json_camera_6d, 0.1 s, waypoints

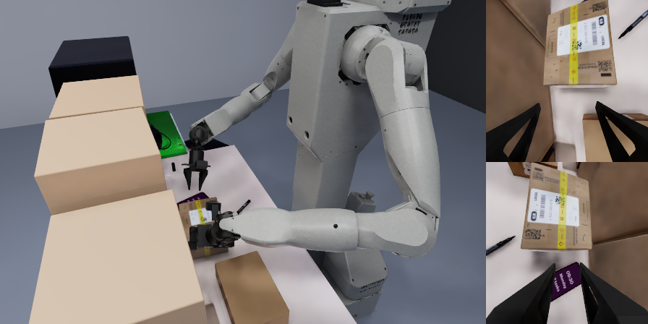R -190 100 1203, -5 100 -6, -93 -7 -36, 39. L -117 252 985, -37 38 85, 92 7 37, 90. Camera 900, 0 -83 -56
{"right": {"position": [-0.190, 0.100, 1.203], "rotation": [0.364, -0.034, -0.931, -0.930, -0.070, -0.361], "gripper": 0.039}, "left": {"position": [-0.117, 0.252, 0.985], "rotation": [-0.084, -0.923, 0.376, 0.925, 0.069, 0.375], "gripper": 0.090}}

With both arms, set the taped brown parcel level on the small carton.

{"right": {"position": [-0.191, 0.099, 1.204], "rotation": [0.360, -0.037, -0.932, -0.932, -0.067, -0.358], "gripper": 0.040}, "left": {"position": [-0.114, 0.250, 0.987], "rotation": [-0.085, -0.923, 0.374, 0.929, 0.062, 0.364], "gripper": 0.090}}
